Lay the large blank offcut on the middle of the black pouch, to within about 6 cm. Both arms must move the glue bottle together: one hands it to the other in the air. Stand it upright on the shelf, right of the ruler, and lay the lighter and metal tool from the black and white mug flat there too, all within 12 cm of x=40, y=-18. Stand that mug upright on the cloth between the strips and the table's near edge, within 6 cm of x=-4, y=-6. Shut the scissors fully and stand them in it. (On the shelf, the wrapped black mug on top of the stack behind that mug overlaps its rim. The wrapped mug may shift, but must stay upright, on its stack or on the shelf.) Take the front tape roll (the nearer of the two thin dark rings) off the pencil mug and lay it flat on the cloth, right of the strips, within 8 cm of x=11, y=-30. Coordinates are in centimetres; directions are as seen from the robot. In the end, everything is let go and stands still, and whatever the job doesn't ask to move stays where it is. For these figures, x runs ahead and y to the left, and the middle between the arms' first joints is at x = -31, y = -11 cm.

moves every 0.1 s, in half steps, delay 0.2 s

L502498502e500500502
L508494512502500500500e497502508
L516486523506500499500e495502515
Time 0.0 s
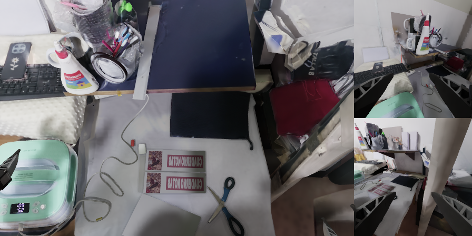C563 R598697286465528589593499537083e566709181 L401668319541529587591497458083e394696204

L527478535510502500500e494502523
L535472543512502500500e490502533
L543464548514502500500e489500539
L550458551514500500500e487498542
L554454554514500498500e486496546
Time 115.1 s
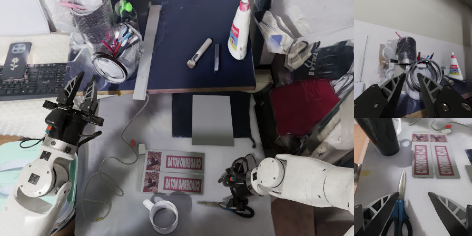C563 R536755312447585503505500600069e591632276 L448656360533474591594500466027e396703235

R510498490503502507506
R515500486501504506500
R512500488501502506500
R510498490501502506500
R510498491501502506500
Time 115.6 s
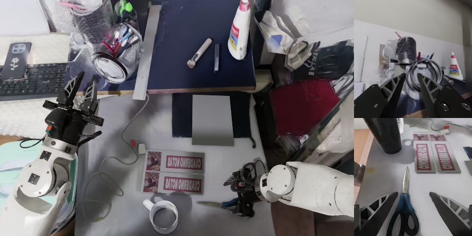C563 R540756309443582505508500600074e595633272 L448656360533474591594500466027e396703235

R507498493501502506500
R507498493
R507498493501500504500
R503498494
R503498494501502504500
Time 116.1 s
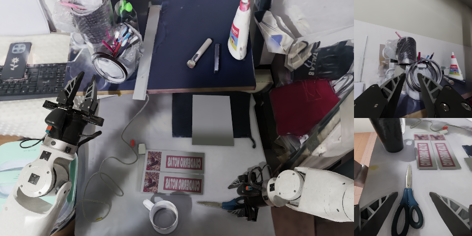C563 R543756306440580506510500600074e598634270 L448656360533474591594500466027e396703235

R503498496
R503498496
R500498498501500504500
R500498498
R503498496
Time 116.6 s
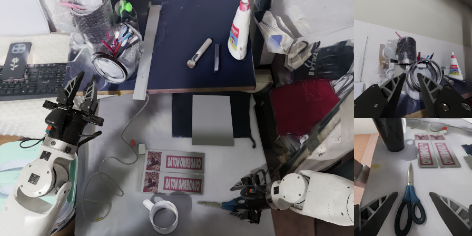C563 R544756305439579507511500599074e599635268 L448656360533474591594500466027e396703235

R505498497500500502500
R502498498499502504500
R502498498
R504498499
R503498496501500504500
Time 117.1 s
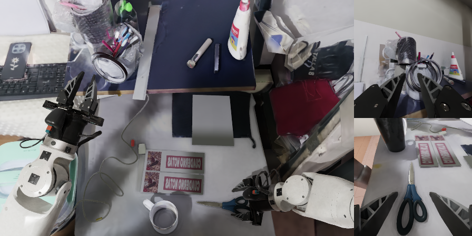C563 R546756304438578507511500599074e601635267 L448656360533474591594500466027e396703235

R502498498
R504498499
hold
hold
R496498501
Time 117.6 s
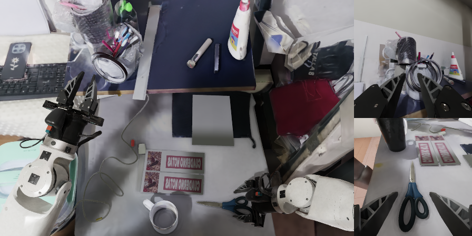C563 R547756303437577507512500599074e602636266 L448656360533474591594500466027e396703235

R496498501
R498498502
hold
R500502502
R500504502502502500500
R500510500502504500500
R501514496500506502500
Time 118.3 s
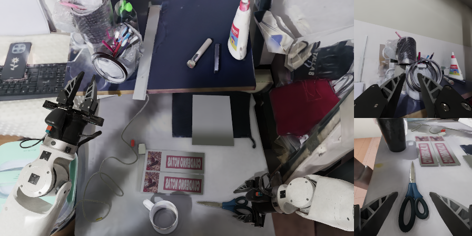C563 R547756303436577508512500599074e602636266 L448656360533474591594500466027e396703235

R499518494
R500518498
R500516500
R500514500
R500510502
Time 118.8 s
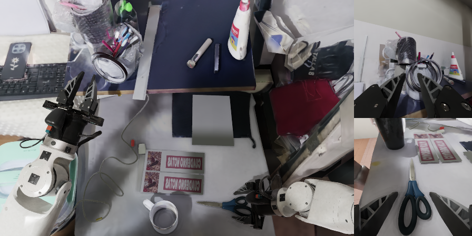C563 R547760302436576510515500599074e602639266 L448656360533474591594500466027e396703235

R500508502
R500504502500502500460
R500502500500502500460
R500500500500500500460
R500500500500500500460
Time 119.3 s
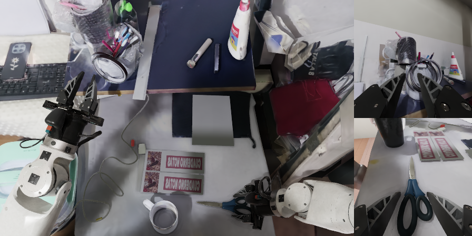C563 R547762303436576510515500599054e602640267 L448656360533474591594500466027e396703235

R500502500500500500460
R500502500500500500460
R500488502
R498474502
R490442510
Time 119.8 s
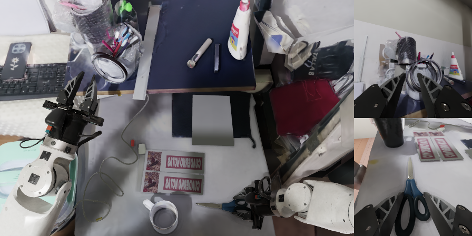C563 R547762303436576510515500599047e602639267 L448656360533474591594500466027e396703235

R485420516
R475404528
R472400532
R470396535
R470396535
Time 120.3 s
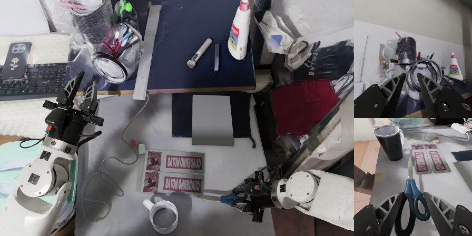C563 R543745306436576510516500599047e602629262 L448656360533474591594500466027e396703235

R470400533
R470404531
R478428525
R483450517
R493476507
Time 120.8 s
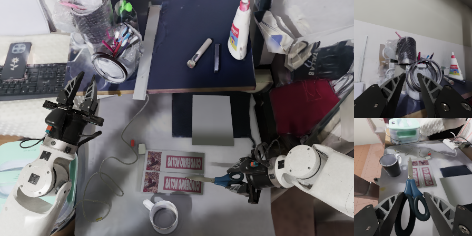C563 R537722314436576510516500599047e599617256 L448656360533474591594500466027e396703235

R497490504
hold
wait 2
R500498500529466495490
R500498500557432489490
R498500500567420489490
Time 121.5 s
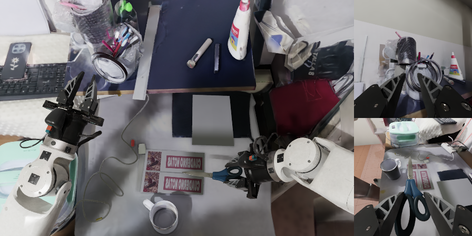C563 R535717315436576510510495599047e599615254 L448656360533474591594500466027e396703235

R498500500566420491490
R496500497564420491490
R494498497564420491490
R494498497566420493490
R494498499566420493490
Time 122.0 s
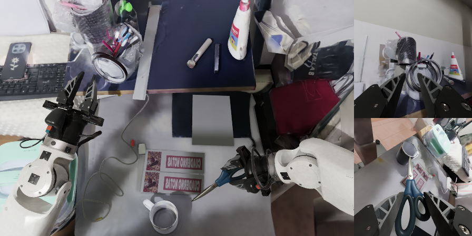C563 R536717316437577510443446561047e601618253 L448656360533474591594500466027e396703235

R494498497568416491490
R494496499570412492490
R496498497575408490490
R498500498579404489490
R498500498554434493490
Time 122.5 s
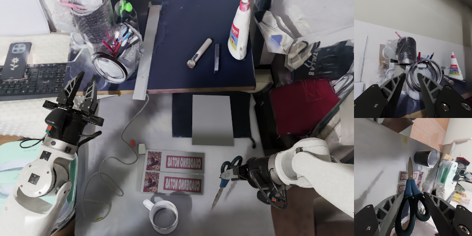C563 R535717316437577510423439479047e609628248 L448656360533474591594500466027e396703235

R499500494527464496490
R500500498504492499490
hold
hold
R494496501504498501490e498496502
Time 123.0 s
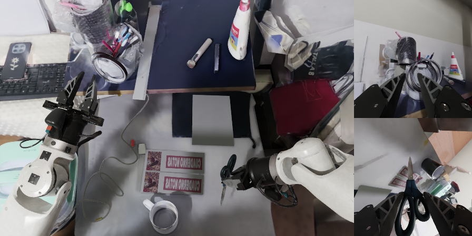C563 R535717315436576510436455438047e611631248 L448656360533474591594500466027e396703235

R472482507512488500490e488482512
R442464508522476500490e471460528
R414448506530464501490e455440537
R394442490536454500490e440428541
R383444472536448500490e427422538
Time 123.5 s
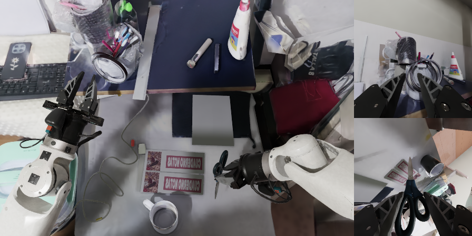C563 R527712317435575512444462426047e606625251 L448656360533474591594500466027e396703235

R377448447534442502490e413420534
R386460428530438501490e404422526
R401476412524440500490e402430518
R422488410518444499490e407442511
R442498413512452500490e418454504
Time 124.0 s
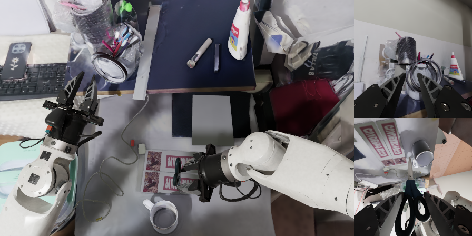C563 R498699307429571500488489401047e587607260 L448656360533474591594500466027e396703235

R463502431508464499490e435468499
R481504454504478499490e462480498
R495502481502490498490e484492497
R499502494
hold
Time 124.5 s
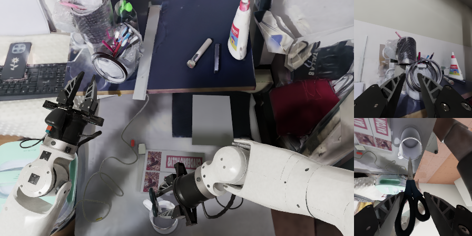C563 R487698291431571484520497402047e570598261 L448656360533474591594500466027e396703235

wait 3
R498518500501500496490e492504511
R493564505500502488490e473518538
R487614504502504478490e452540569
R481638495502500474490e440556581
R477628482503496480490e443560575
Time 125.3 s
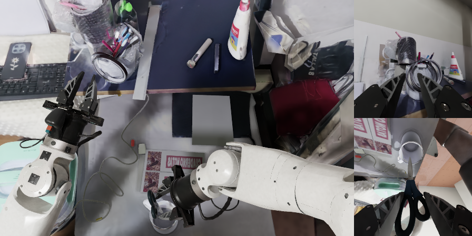C563 R486707291436576486519498402047e566600265 L448656360533474591594500466027e396703235

R481586483502496488490e459546550
R492538488e484522522
R496508499
hold
hold
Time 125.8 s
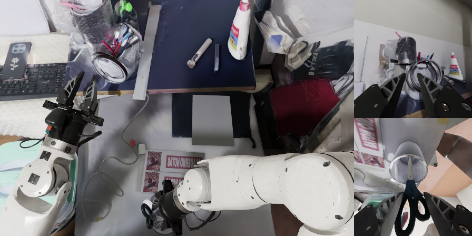C563 R482728288446583486521497402047e556610278 L448656360533474591594500466027e396703235

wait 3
R502502502
R500506502
R502512502
R502516502
R502514500
R502510500
R502506500500500500524
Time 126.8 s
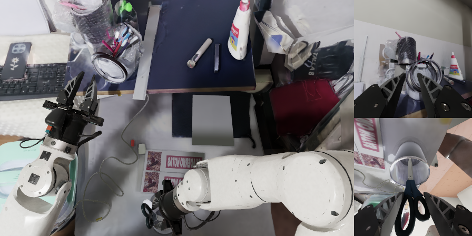C563 R482730289446583487520498402047e556611279 L448656360533474591594500466027e396703235

R502504500500500500524
R504502501500502498521
hold
hold
hold
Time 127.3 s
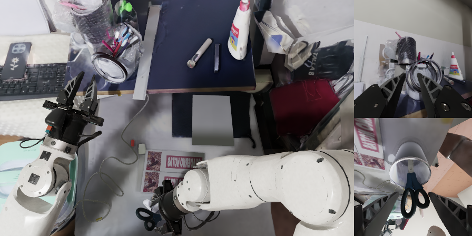C563 R482731289446583487520498402069e556612280 L448656360533474591594500466027e396703235

hold
R510486502
R517474505
R533448510
R545432512
R538440513
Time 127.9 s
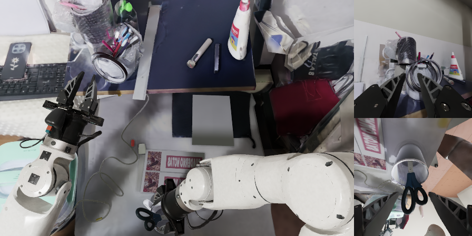C563 R484727289447583487520497402069e558609277 L448656360533474591594500466027e396703235

R527456509
R514478502
R506494503
hold
hold
